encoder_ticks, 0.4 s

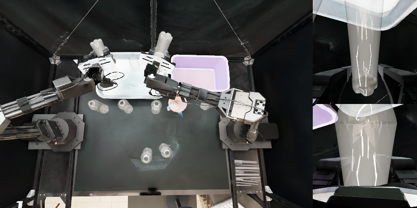R joints -19 30 -24 -61 83 -79, 358 -38 232, 82 -21 -53, 31 94 12, 37. L joints 32 -9 31 70 55 69, 355 234 232, 85 4 -53, -18 96 -22, 50. Camera -2 0 857, 18 -3 -98, 0 -100 3
1831,2392,1775,1356,2991,1155,37,2415,1949,2402,2841,2671,2830,50

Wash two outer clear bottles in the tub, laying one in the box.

1845,2382,1707,1340,3030,1104,25,2380,1924,2347,2841,2731,2876,25
